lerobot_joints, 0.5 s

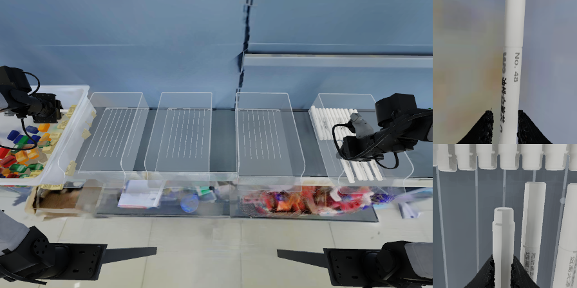R joints -7 95 52 -37 -9 -6, 307 -413 25, 19 12 -97, -1 -99 -12, 12. L joints 23 124 82 -13 -3 -73, 485 612 23, 51 27 -82, 84 3 53, 21. Camera 46 -13 560, 49 2 -87, 2 -100 -1
{"right_j1.pos": -6.9, "right_j2.pos": 94.8, "right_j3.pos": 52.3, "right_j4.pos": -37.1, "right_j5.pos": -8.5, "right_j6.pos": -5.6, "right_grip.pos": 13, "left_j1.pos": 22.8, "left_j2.pos": 123.8, "left_j3.pos": 82.1, "left_j4.pos": -13.1, "left_j5.pos": -3.2, "left_j6.pos": -72.8, "left_grip.pos": 22}

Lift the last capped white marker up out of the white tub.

{"right_j1.pos": -5.7, "right_j2.pos": 95.2, "right_j3.pos": 51.4, "right_j4.pos": -32.6, "right_j5.pos": -8.3, "right_j6.pos": -3.3, "right_grip.pos": 0, "left_j1.pos": 22.9, "left_j2.pos": 124.7, "left_j3.pos": 82.8, "left_j4.pos": -12.4, "left_j5.pos": -2.1, "left_j6.pos": -71.7, "left_grip.pos": 22}
